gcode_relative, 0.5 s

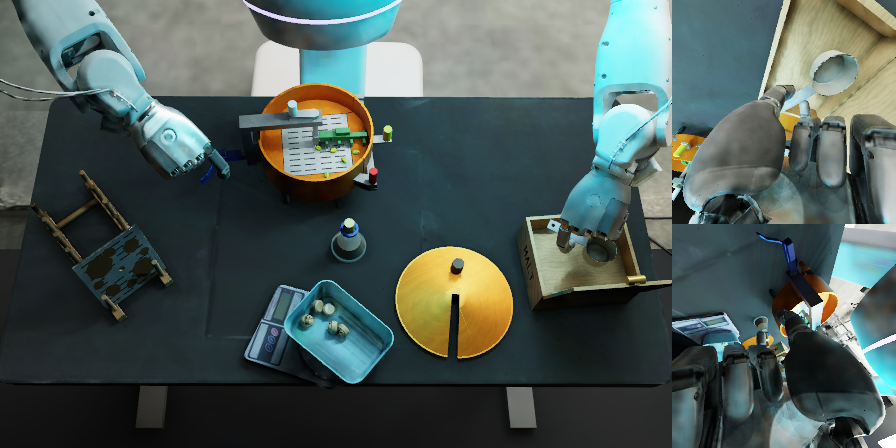R 393 -189 206, -12 22 -97, -86 -50 0, 35, tips -49 -75 199, -46 -121 201, -24 -78 97, -3 -79 92, 16 -86 82. L 495 426 109, 4 16 -99, 94 -35 -2, 17, tips -42 84 192, -42 111 192, -24 80 99, -4 81 93, 15 86 83. Camera 988 7 1223, -43 1 -91, 2 100 0

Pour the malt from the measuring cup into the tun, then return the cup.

T1 G91 G1 X0.0 Y0.0 Z0.0 A0.0 B0.0 C0.0 S36.2
T2 G91 G1 X0.0 Y-0.4 Z-32.9 A-0.1 B0.1 C0.0 S0.0
